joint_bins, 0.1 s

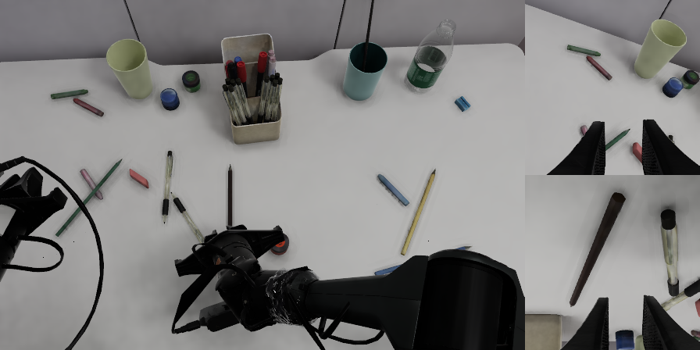R joints 70 115 -61 -65 33 -74, 239 52 64, 56 20 -81, -30 95 3, 17. L joints 2 46 -20 -23 5 4, 277 305 230, 87 0 -49, 17 -93 32, 21. Camera 18 0 838, 39 -2 -92, -4 -100 0

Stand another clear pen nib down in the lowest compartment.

129 127 132 120 125 132 55 128 128 128 128 128 128 53
